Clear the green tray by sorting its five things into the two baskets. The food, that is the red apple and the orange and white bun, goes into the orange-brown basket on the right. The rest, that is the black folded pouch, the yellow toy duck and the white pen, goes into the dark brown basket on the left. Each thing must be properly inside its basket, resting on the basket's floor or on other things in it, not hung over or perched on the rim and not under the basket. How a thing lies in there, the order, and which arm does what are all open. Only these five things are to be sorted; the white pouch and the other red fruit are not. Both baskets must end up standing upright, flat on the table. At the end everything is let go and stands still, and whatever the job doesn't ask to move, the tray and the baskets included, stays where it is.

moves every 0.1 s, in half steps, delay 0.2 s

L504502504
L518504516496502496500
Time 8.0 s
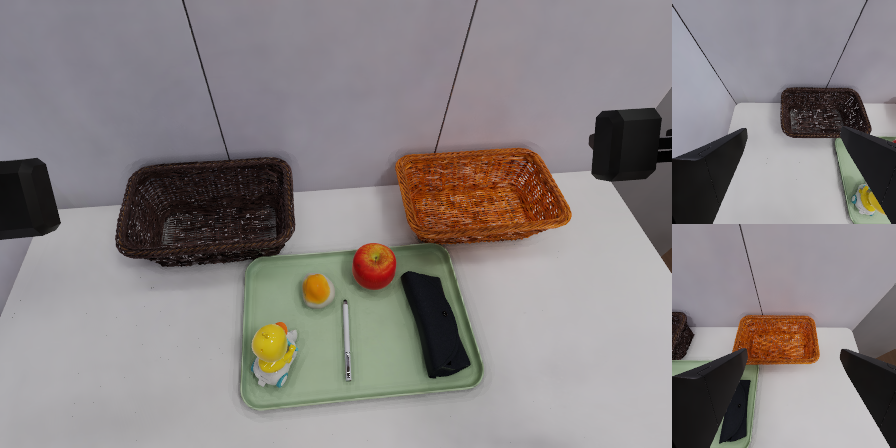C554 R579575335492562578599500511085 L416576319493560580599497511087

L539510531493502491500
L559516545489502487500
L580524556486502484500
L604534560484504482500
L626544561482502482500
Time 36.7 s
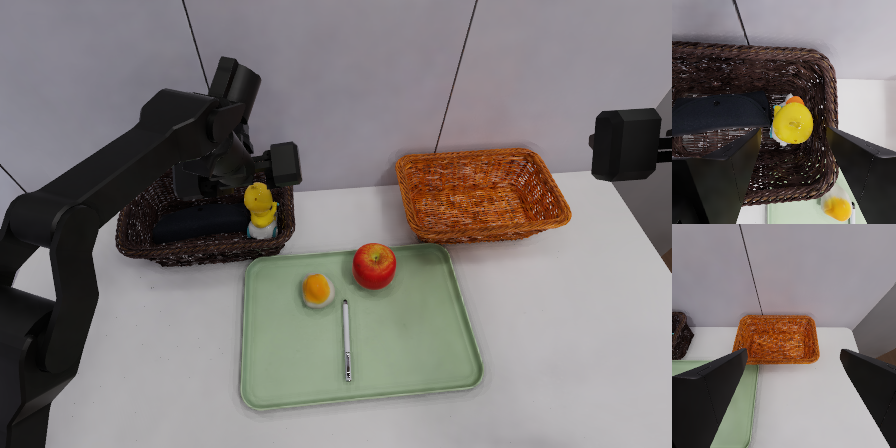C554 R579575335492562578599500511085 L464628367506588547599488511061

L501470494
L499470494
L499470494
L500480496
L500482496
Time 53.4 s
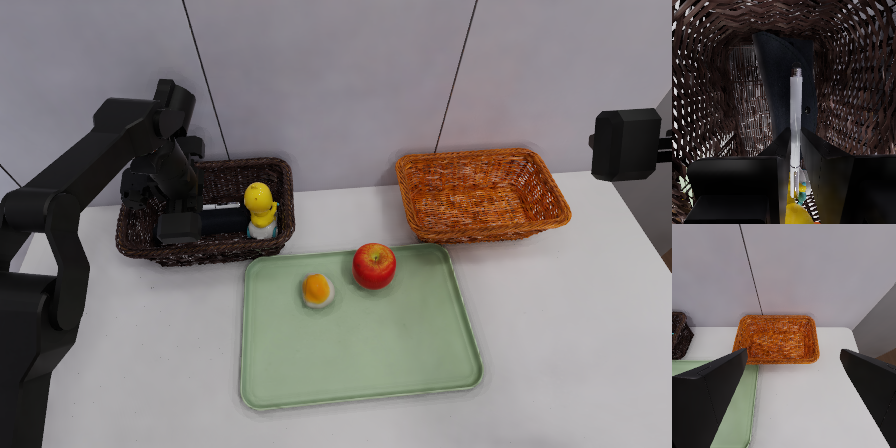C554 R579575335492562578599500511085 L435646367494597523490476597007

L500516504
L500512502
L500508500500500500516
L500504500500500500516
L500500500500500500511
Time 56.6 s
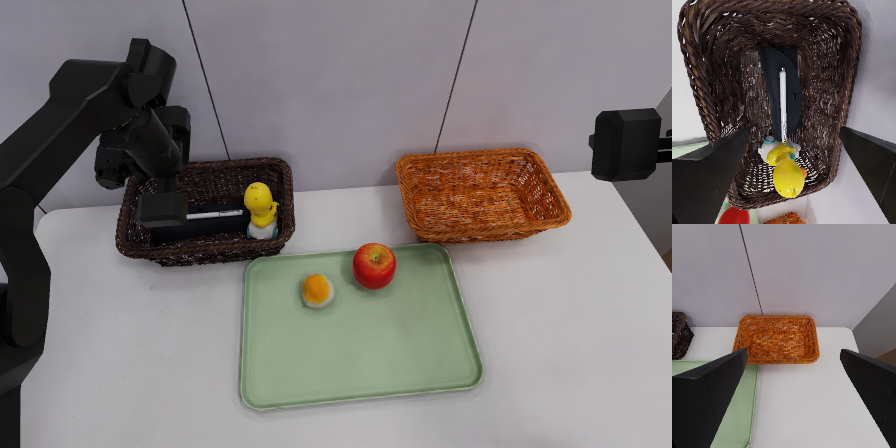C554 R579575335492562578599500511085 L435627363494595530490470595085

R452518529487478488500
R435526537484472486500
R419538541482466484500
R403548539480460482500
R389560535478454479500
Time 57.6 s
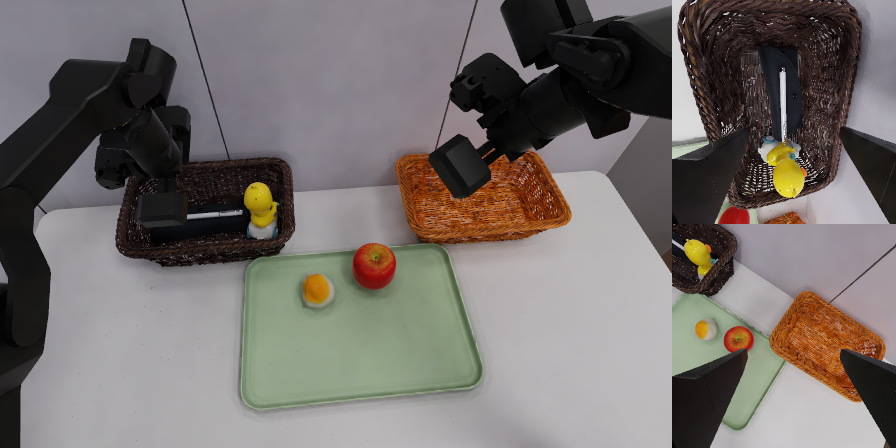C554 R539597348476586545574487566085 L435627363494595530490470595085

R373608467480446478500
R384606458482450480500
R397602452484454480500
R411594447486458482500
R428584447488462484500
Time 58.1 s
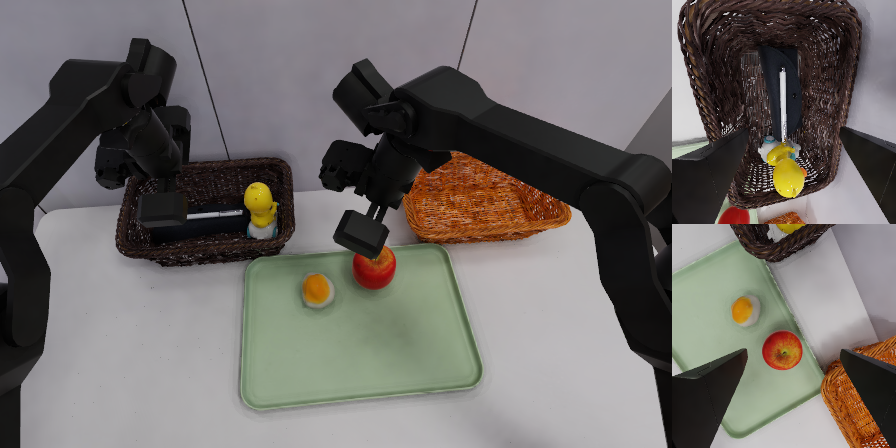C554 R509624341479596517534491594085 L435627363494595530490470595085

R445568455489470489500
R462550465493480493500
R478528479496488496500
R493510493
hold
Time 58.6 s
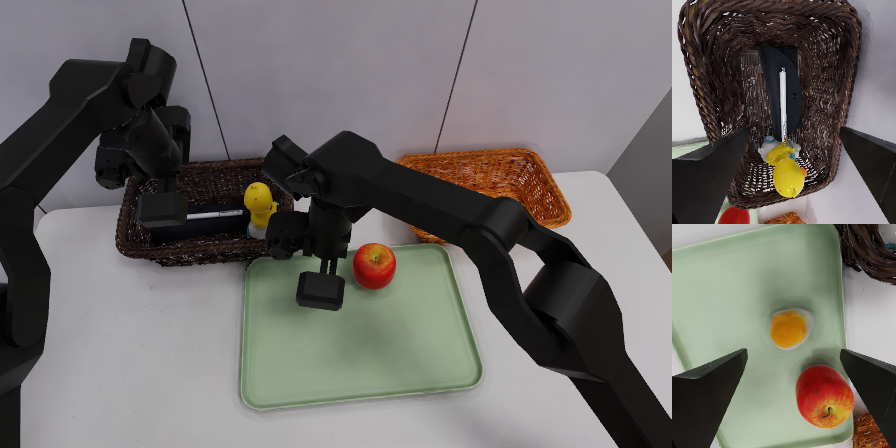C554 R495642330487599503508498600085 L435627363494595530490470595085

hold
hold
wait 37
R498512502
R496524504498500498500
R496530504
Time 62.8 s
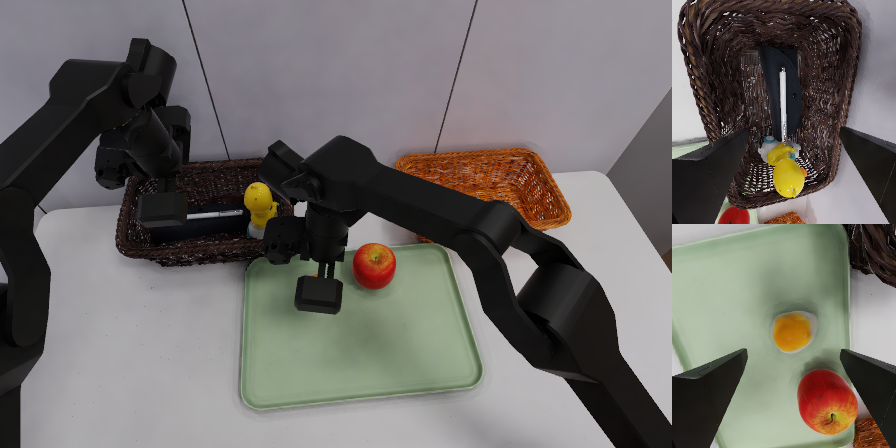C554 R494643330487599503507498600085 L435627363494595530490470595085

R496518502
R496518502498500500500
R496524502
R496530502498500498500
R496520500
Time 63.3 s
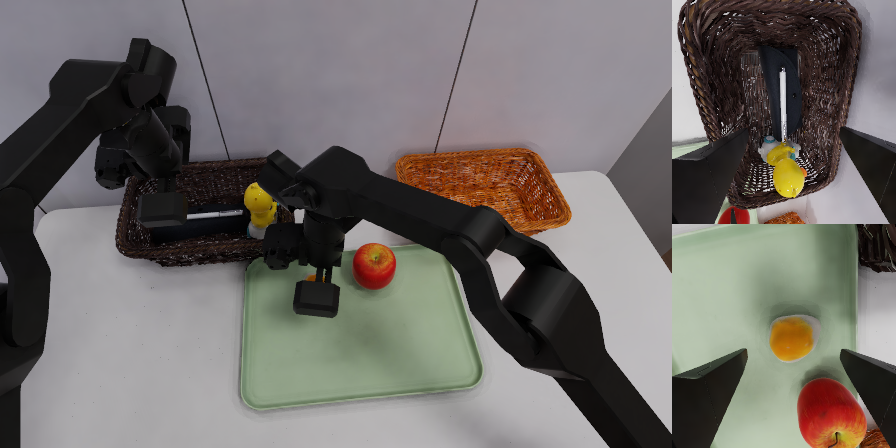C554 R493648330489599501507499600085 L435627363494595530490470595085

R496516502
R496522502
R496530502
R498520498
R500516500
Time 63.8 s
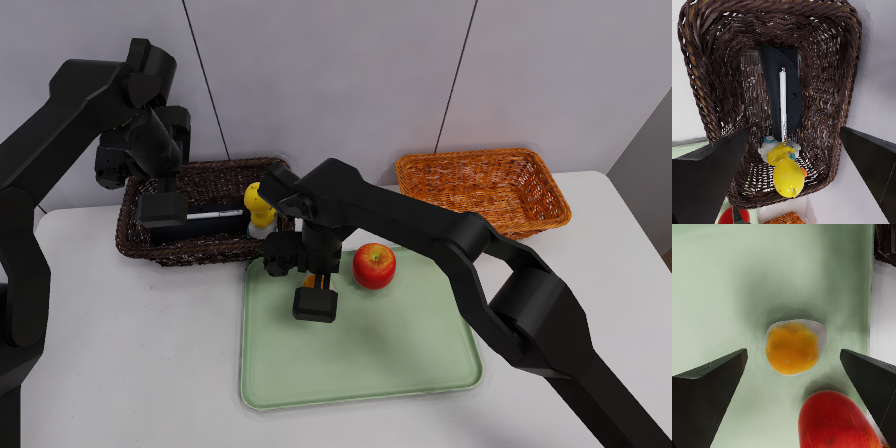C554 R493655331490599501507500600085 L435627363494595530490470595085

R498516500
R498516500
R498512500
R498506500498500500494
R498502500500500500494
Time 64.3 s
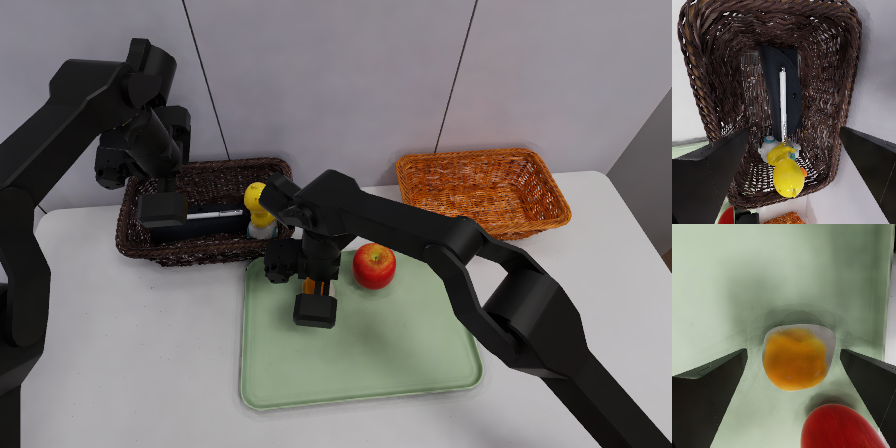C554 R493658331490599501506500600085 L435627363494595530490470595085

R500500500500500500488
R500502498500500500488
R498498500500500500488
R498500500500500500488
R500488502500500500488
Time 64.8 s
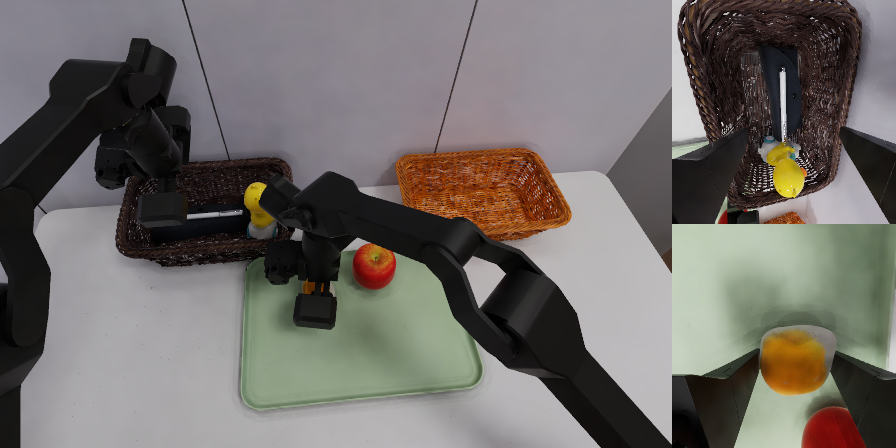C554 R493659331490599500506500600062 L435627363494595530490470595085

R502478500500500500488
R500480498500500500488
R498478500502500502494
R500474500502500502488
R502470496500500500494
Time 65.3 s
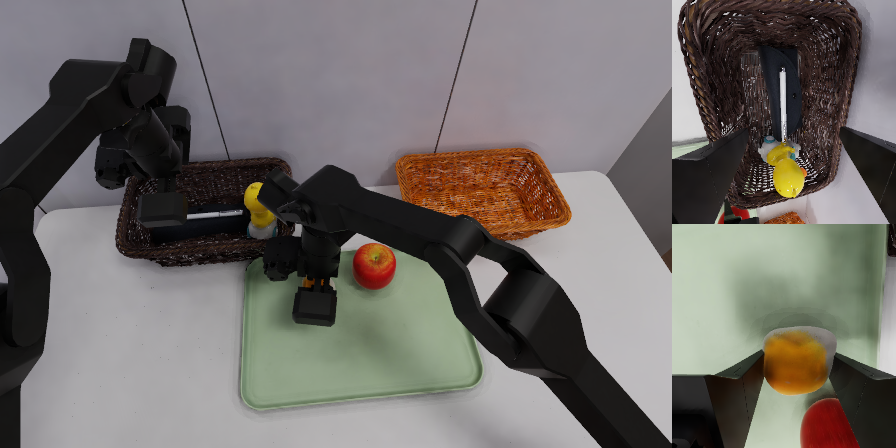C554 R493656331490599500506500600047 L435627363494595530490470595085

R502470498500500500494
R500468498500500500494
R500468498502500502504
R500478498
R502478496
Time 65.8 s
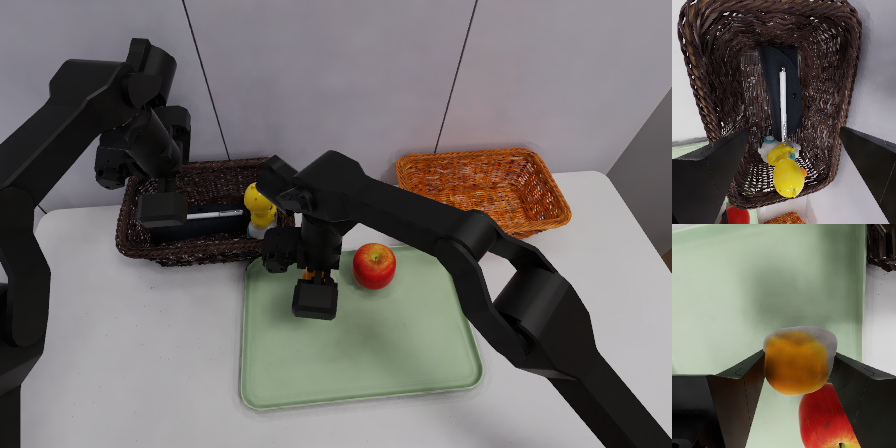C554 R493649330489599501506500600047 L435627363494595530490470595085

R502474496
R504470496
R505470495
R505468495502500502500
R505468495
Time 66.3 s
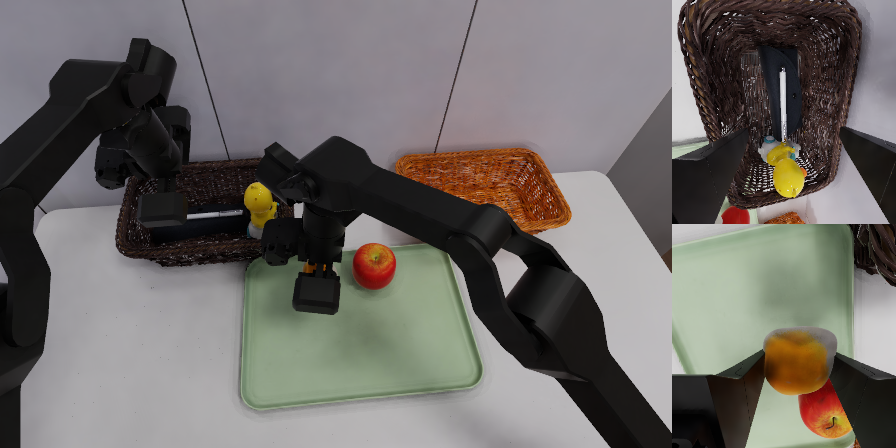C554 R494643329489599501506500600047 L435627363494595530490470595085

R502478496
R504480496
R505476495
R505470493
R507468493502500502500
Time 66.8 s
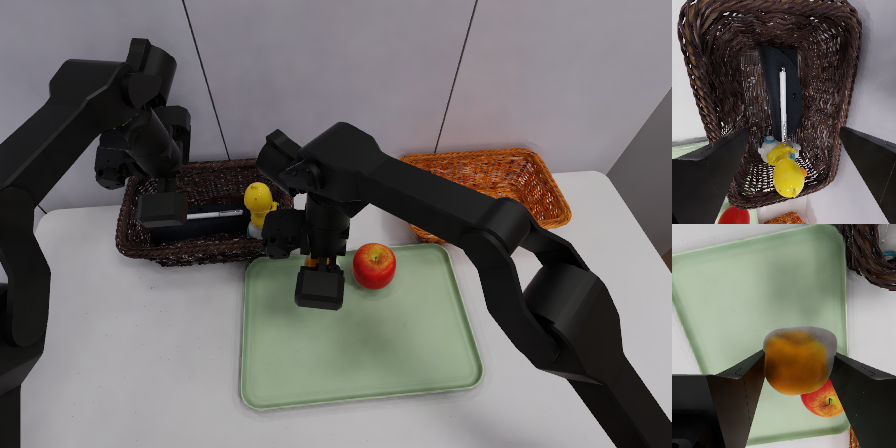C554 R495636328488599502506499600047 L435627363494595530490470595085

R507470493
R507472493
R505480495
R507478495
R509474493502500502500
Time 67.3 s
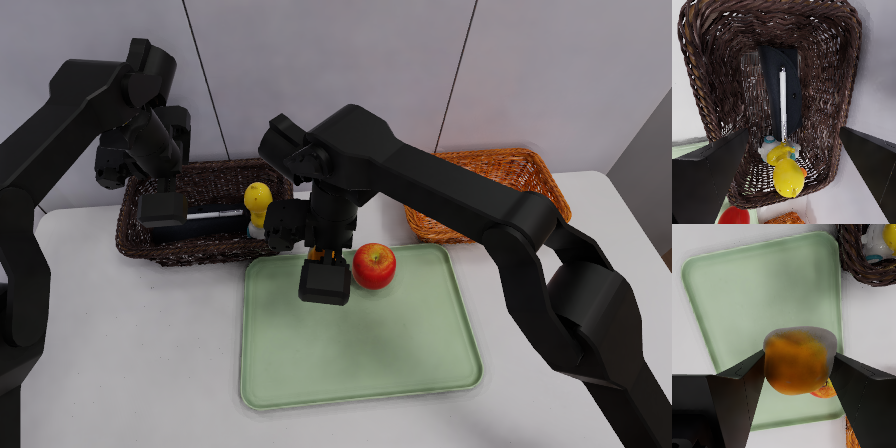C554 R497629327487599502506498600047 L435627363494595530490470595085

R509472491
R509474489
R509472491
R509472489
R507480493
